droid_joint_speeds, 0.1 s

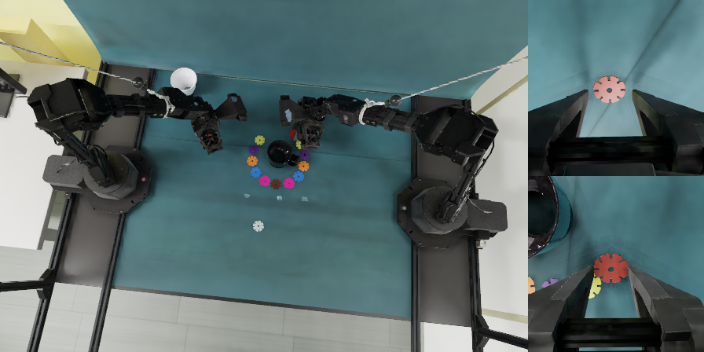R joints -32 21 16 23 38 -57, 201 -51 31, -5 37 -93, 99 15 1, 32. L joints 32 5 39 0 45 3, 162 215 21, 1 0 -100, -88 -48 -1, 42. Camera -217 17 1048, 26 2 -97, 11 -99 1

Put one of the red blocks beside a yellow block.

[-0.01, 0.01, 0.00, 0.01, 0.00, -0.02, 0.59, 0.00, 0.00, 0.00, 0.00, 0.00, 0.00, 0.35]
